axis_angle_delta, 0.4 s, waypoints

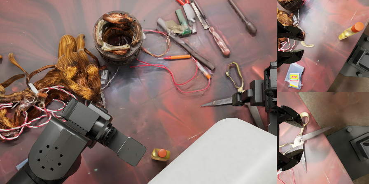R 200 -296 34, -1 0 -100, 46 89 -1, 71. L 302 106 100, 0 0 -100, -50 87 0, 27. Camera 159 63 1154, 18 -9 -98, -43 -90 0

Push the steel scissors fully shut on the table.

right position: 1.5 0.4 -1.9; rotation: -0.01 -0.05 -1.00 25.9; gripper: 9.2
left position: 0.0 0.0 0.0; gripper: 2.7
